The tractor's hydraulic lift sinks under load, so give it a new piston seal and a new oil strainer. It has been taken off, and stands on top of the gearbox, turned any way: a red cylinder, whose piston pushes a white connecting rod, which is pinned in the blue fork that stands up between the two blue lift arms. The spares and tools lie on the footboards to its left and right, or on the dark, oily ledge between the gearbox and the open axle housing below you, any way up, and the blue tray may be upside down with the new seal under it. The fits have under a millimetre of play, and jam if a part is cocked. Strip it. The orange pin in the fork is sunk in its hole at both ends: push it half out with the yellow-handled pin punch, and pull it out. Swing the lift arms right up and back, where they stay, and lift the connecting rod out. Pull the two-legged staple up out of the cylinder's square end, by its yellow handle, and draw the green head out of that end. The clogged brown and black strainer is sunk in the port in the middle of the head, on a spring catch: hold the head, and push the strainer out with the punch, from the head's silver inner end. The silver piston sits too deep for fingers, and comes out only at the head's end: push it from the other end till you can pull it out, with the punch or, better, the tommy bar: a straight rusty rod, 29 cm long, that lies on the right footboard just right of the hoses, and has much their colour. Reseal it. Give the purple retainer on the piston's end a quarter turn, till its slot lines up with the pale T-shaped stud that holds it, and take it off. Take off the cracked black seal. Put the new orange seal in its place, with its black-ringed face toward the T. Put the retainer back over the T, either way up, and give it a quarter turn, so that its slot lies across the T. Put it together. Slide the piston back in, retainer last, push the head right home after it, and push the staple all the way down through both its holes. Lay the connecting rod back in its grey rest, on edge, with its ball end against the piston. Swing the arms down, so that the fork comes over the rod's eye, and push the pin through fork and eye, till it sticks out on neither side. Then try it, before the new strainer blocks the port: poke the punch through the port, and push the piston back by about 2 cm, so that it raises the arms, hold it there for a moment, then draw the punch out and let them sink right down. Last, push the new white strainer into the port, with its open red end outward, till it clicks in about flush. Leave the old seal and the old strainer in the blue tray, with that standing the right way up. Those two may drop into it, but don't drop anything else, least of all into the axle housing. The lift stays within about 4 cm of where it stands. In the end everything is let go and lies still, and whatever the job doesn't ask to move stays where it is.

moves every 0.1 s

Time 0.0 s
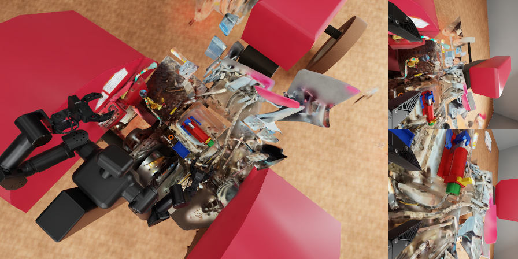C581 R521852254537559572589499455103e433840170 L396752326562559552565500424103e299728240

L506513503499502504460
L513527506498504509460
L516536506496505512460e504474535
L516537506497506511460e503476538
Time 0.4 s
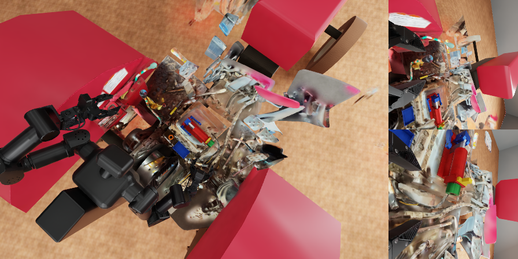C581 R521852254537559572589499455103e433840170 L399760328557565550562505422066e301722245

L518537504498507509468
L516537504498506509478
L515537504499506509489
L515538504499506508500e511482536
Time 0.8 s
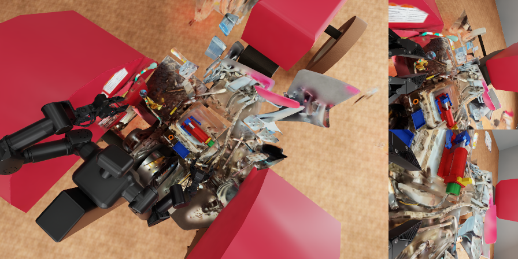C581 R521852254537559572589499455103e433840170 L407774331553572544553512416035e306713258

L515538503499506508500e512483538
L516538501499506507500
L516538502500505506500
L514539501500504506500
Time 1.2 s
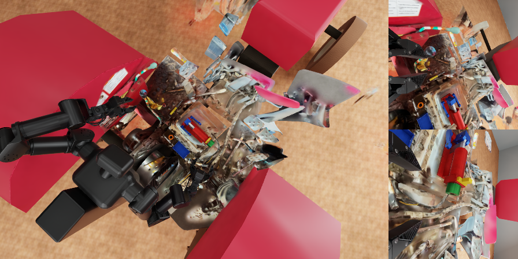C581 R521852254537559572589499455103e433840170 L414788334550576541546517413034e313707271

L514539501500503506500
L513539501501503506500e527489537
L513539501501503505500e528492541
L515539499499502504500
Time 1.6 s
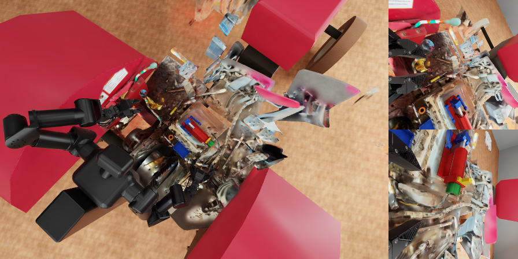C581 R521852254537559572589499455103e433840170 L420801335548577542542522412034e324702285

L513540499500501504500
L512540500501501505500
L511541499500499505500e540504542
L512540500500498504500e540510547
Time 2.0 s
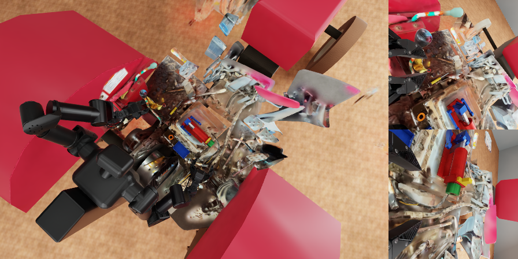C581 R521852254537559572589499455103e433840170 L426814337544578546542527413034e340701298

L514540498
L513540499499498502500
L512540500500497503500
L512540499499497503500e540528540
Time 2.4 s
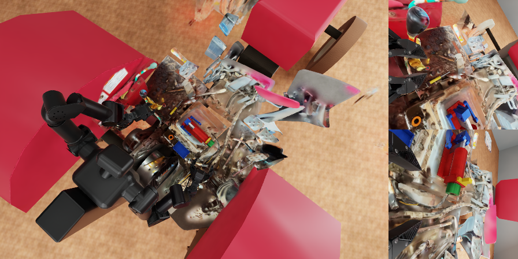C581 R521852254537559572589499455103e433840170 L432828338541578548545529415034e358707312

L512539499499496502500e533534543
L514540498497495500500
L513541498497495500500
L512540499497494501500
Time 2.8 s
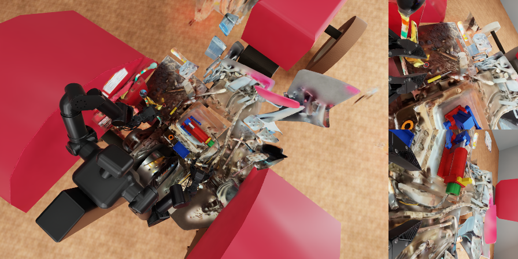C581 R521852254537559572589499455103e433840170 L438842340537578550551527419034e371720324

L512540499496494501500e523542529
L512538499496493499500e516545530
L511540499494492498500
L511540498494492499500
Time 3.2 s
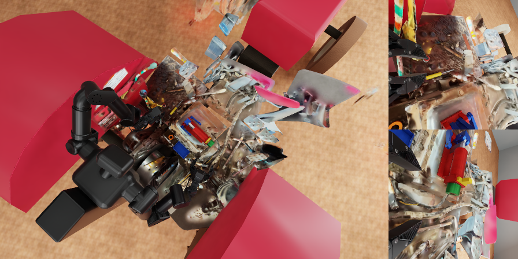C581 R521852254537559572589499455103e433840170 L444856341534580549560522423034e379736334

L512539499494492499500
L512538498493492498500e506544518
L511537498492492497500e500545518
L508535499492492497500
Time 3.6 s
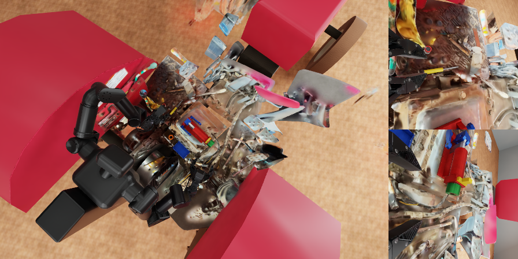C581 R521852254537559572589499455103e433840170 L449870341531583546569513429034e382751339

L506524499495494498500
L505519499495495498500
L506517499495496498500e495521507
L504515500496496498500e494521507
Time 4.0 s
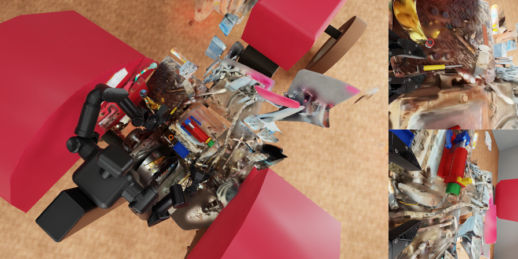C581 R521852254537559572589499455103e433840170 L451877341531585542574506433034e383759341

L502513499496497498500
L502511499497498499500
L503508501498497499500
L503508500498498499500
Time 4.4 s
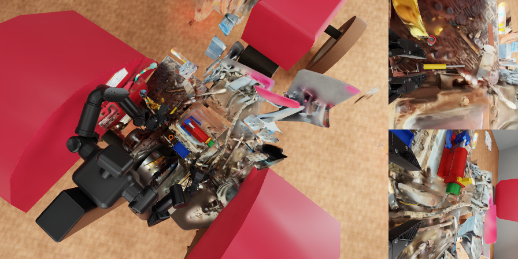C581 R521852254537559572589499455103e433840170 L452881341531586540576503435034e382764342

L503508499498498499500
L502508500498498499500e496512503
L503506499e495511503
L500504500
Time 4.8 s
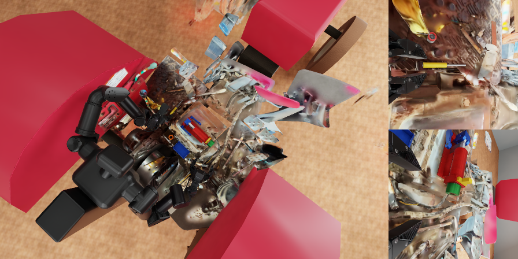C581 R521852254537559572589499455103e433840170 L453884341531587539577500437034e381767343

hold
hold
hold
L503508505
L505515508499499500500
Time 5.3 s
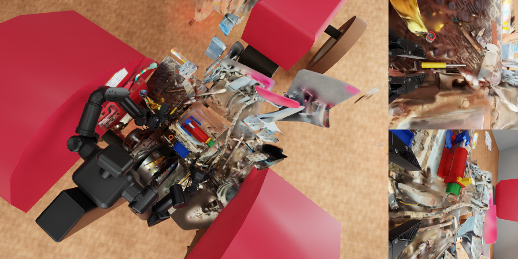C581 R521852254537559572589499455103e433840170 L454886342532587539578500437034e381768343

L504517507
L502511503
L502509502
L502509502
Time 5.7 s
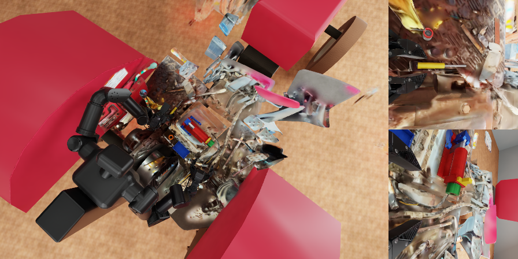C581 R521852254537559572589499455103e433840170 L455890344531587539578500438034e382772342

L502509503
L501508502e498511501
L501508503e497511501
L501508502
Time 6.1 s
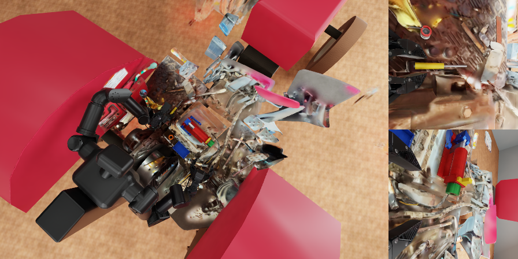C581 R521852254537559572589499455103e433840170 L456893346531587539578500438034e382775342

L502507502
L502505501
L501502500500500500473
L501501499500500500473
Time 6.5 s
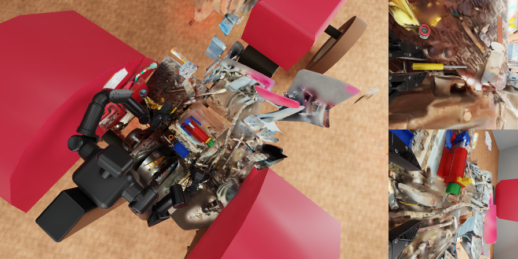C581 R521852254537559572589499455103e433840170 L457894347531587539578500438021e383776342

L501501498500500500481
L500501498500500500492
L499501498500500500492
L499501498499500500492
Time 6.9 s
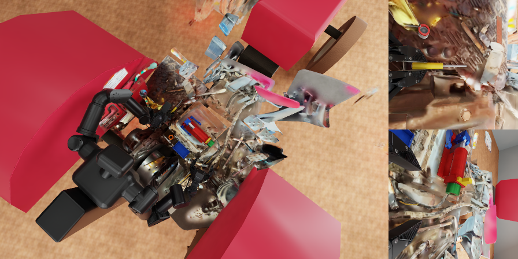C581 R521852254537559572589499455103e433840170 L457894347531587539579500438016e383776342

L499501498
L499501498
L499501498
L499501498
L499501498
L500501498
L500501498
L499501498
R498493506498493496460 L499487498
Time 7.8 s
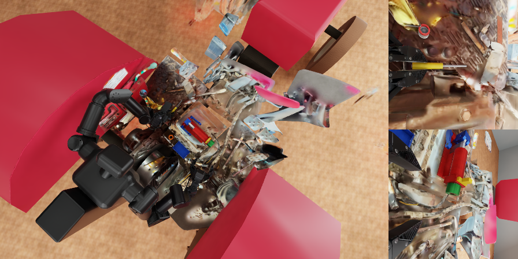C581 R521852254537559572589499455103e433840170 L457894347531587539579499438016e383776342

R495487513497487492460 L500473499
R494488514496486492460 L502465494503500499490
R494492512496487494460e522489482 L500466485505500498490
R496493510497489494464e520490484 L498473478504501499490
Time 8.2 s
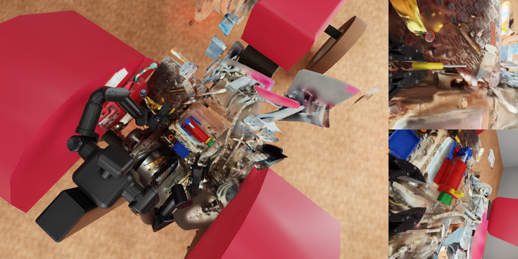C581 R519847260529559576596486474050e442837163 L454883341530586541579502438016e381769343

R497494508497490493474 L499475477503501499490
R496494510496489493487 L501474475503501498490
R495495510496490495500 L501476475503502498490
R496495510497490494500 L501477474502502498490
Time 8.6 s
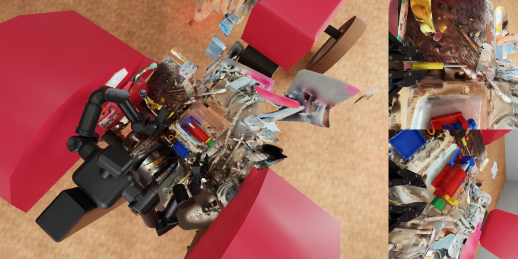C581 R517844263524560576597478487031e448834159 L453875332531584543578503437016e383766342

R496494512497488493500 L501476472501502497490
R496495510497489494500 L502478473500502497490e501498499
R497494510497490494500 L502479472498502497490e499500501
R496495511497489494500 L501480470497502496490
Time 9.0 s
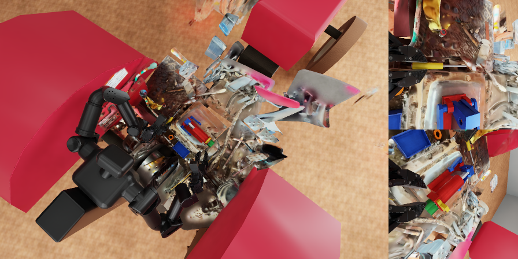C581 R515841268516561577595468505031e456830157 L453866319535584542576500435016e384764341

R497495511497489494500 L501481472497502496490
R497495511497490494500 L501482472496502495490
R496495512497489493500 L503480470495502494490
R496495511497489494500 L501482471494501495490
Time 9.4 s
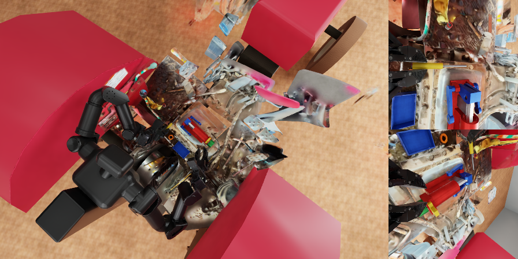C581 R514839272511563577590461519031e462827157 L452860309541584536574492433016e384764341

R497496510497490494500 L505484470494501495490
R496495512497489493500 L507485468494502495490
R496496511497489494500 L508486469494503495490
R497496510497489494500 L515489473494502496490
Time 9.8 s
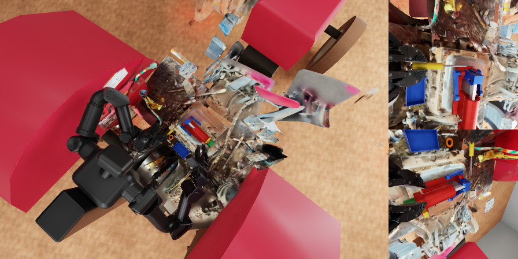C581 R512837276504565575581453536031e471822157 L455854295547584527571481433016e387765340

R496496511497489493500 L524492474494502496490
R496496511497490494500 L526493477494502496490
R496495513497488493500 L515496488497501497490
R496494515496485491500 L506497498
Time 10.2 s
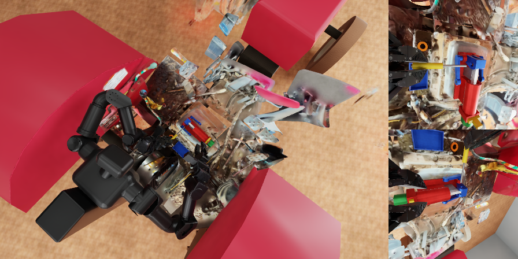C581 R511836281499568573571448548031e478818159 L462852288551584520569474432016e389768338

R495495516495484490500 L502499501
R495495517496484490500 L501499502
R495495517496484491500 L501499502e497506502
R496495516496485491500 L501499502e497507502
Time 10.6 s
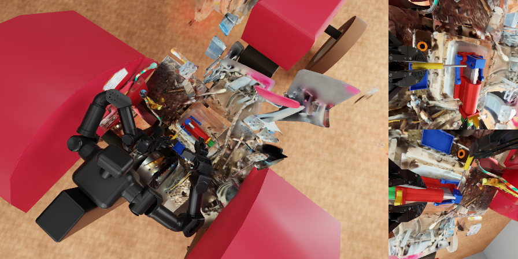C581 R508834288492573567547443568031e490810165 L461852288551583520568474432016e389768339

R496494517496485490500 L502500501
R496495517496484490500 L503499502
R497495517496484490500 L503498502
R497495518496485490500 L502498502
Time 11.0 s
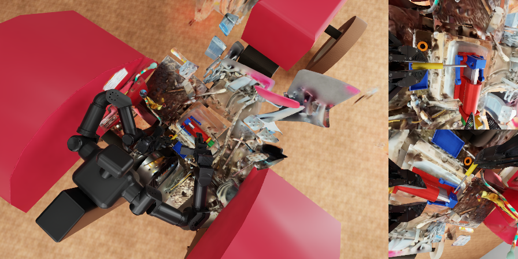C581 R506833294488579560522443579031e497806175 L462852288551583520569474432016e389769339

R495495519497484490500 L502498502
R495495520497484491500 L502498502
R496497519496485491500 L502498502
R495497520497485491500 L502498502
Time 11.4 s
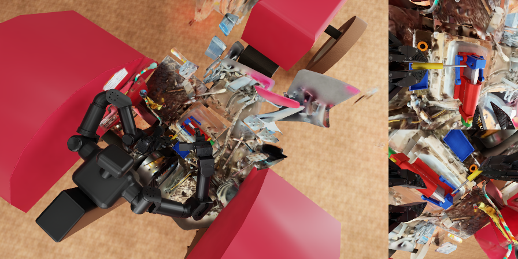C581 R503833300486584552496447585031e501806188 L462852288551583520569474432016e389769339

R495498520497484490500 L502498501
R495498519496484490500 L502499501
R494499519496484491500
R495500520497484491500
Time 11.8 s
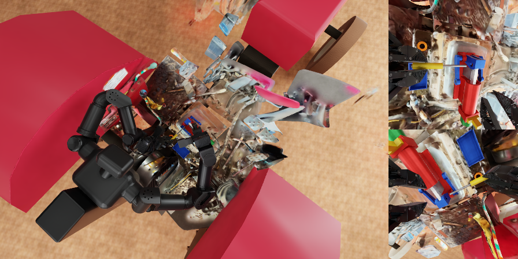C581 R501833307486589544469454583031e503805203 L462852288551583520569474432016e389769339

R495503520496485491500e506482532
R495504519496485491500e506479531
R496505518496485490500 Le498505502
R496507517497486491500 Le497505502
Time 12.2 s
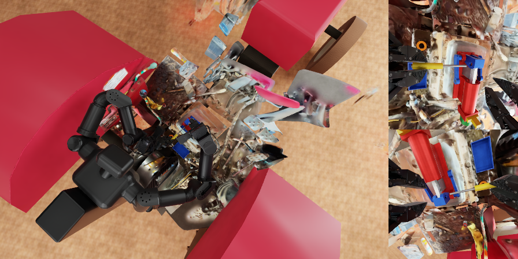C581 R499836314490593536446464576031e504799215 L462852288552583521569474432016e389770339

R496505513498490494500
R498505509498494496500e502486513
R499506507498495496500e503485510
R500506505498495496500
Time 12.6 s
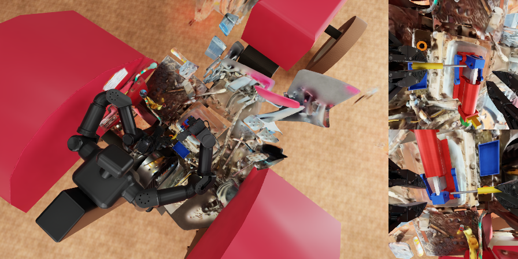C581 R498838318492594533436470571031e504795221 L462852288552583521569474432016e388771339

R500505505499496497500
R498504505499496498500
R499504504499497498500
R499504505499497498500e501491506
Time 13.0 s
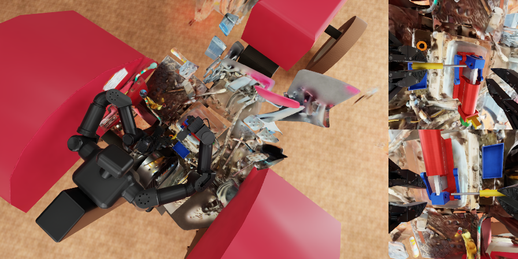C581 R498840320493595531432473568031e504794224 L462852288552583521569474432016e388771339

R498504504499497498500e501490506
R500502502
hold
hold
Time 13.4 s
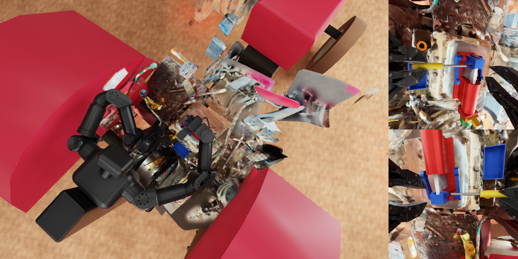C581 R497841321494595530430474567031e504792226 L462852288552583521569474432016e388771339

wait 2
L501499503499499500490
L502499506
L503499507
L503499506499499500490
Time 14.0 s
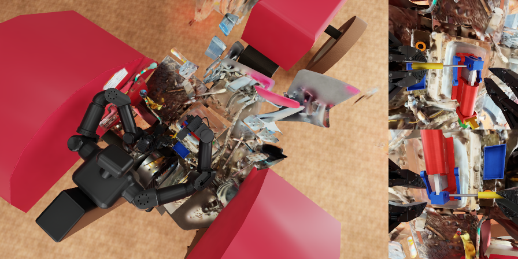C581 R497841321494595530430474567031e504791226 L463852290551583520570473433016e387771340

L505499506
L505499506
L504499505
L505499505
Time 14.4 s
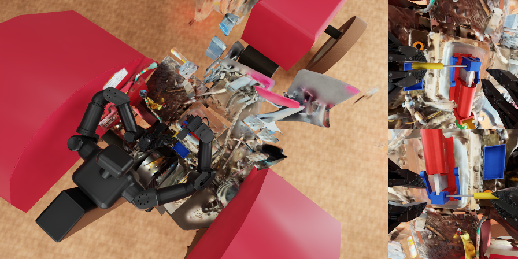C581 R497841321494595530430474567031e504791226 L464852292551584520570473434016e385771341

L506499505
L505499505
L505499505
L505499506
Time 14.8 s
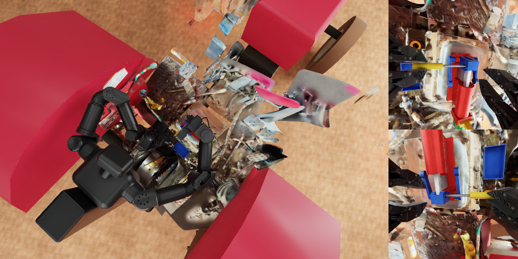C581 R497841321494595530430474567031e504791226 L466852294551584520570473434016e385770341

L505499505
L505499505
L505499505e495502502
L505499505e495503502
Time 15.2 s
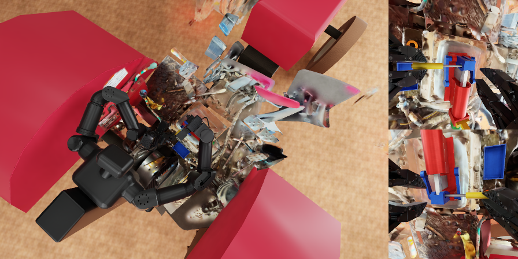C581 R497841321494595530430474567031e504791226 L468852296551583520570473434016e384770342

L502500503
hold
hold
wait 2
R501508506 L493500492
